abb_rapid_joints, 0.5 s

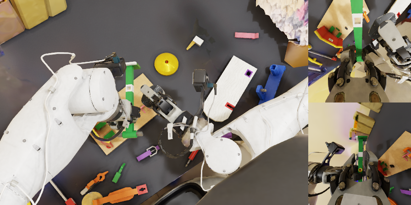R joints -27 -44 -13 -126 51 1 -76, 424 -78 213, 97 19 -15, -10 -24 -97, 29. L joints -17 -71 16 -86 -34 24 -66, 391 -4 206, -12 -23 -97, -54 -80 26, 16. Camera 208 46 1001, 22 -15 -96, -56 -83 0
T_ROB_R: MoveAbsJ [-27.2,-44.3,-12.6,-126.2,51.0,1.4,-75.6], vmax, fine, tool0;
T_ROB_R: g_MoveTo 28.7;
T_ROB_L: MoveAbsJ [-17.4,-70.7,15.5,-85.9,-33.5,23.8,-65.5], vmax, fine, tool0;
T_ROB_L: g_MoveTo 16.2;

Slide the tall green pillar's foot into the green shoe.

T_ROB_R: MoveAbsJ [-26.1,-46.3,-10.6,-121.5,54.0,0.5,-72.2], vmax, fine, tool0;
T_ROB_R: g_MoveTo 28.9;
T_ROB_L: g_MoveTo 0.0;
